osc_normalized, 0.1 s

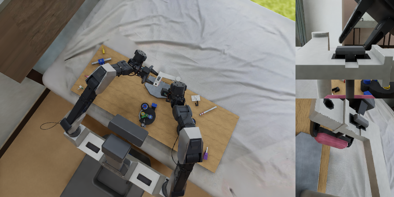R 466 -58 282, 58 36 -73, 77 7 64, 34. L 473 30 244, 3 -96 -27, -100 -3 1, 52. Camera 148 -81 1229, 20 11 -97, 49 -87 0

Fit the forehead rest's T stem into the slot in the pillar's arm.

[0.000, 0.000, 0.000, 0.000, 0.000, 0.000, 0.32, -0.003, 0.000, -0.001, 0.003, -0.002, 0.009, 0.76]
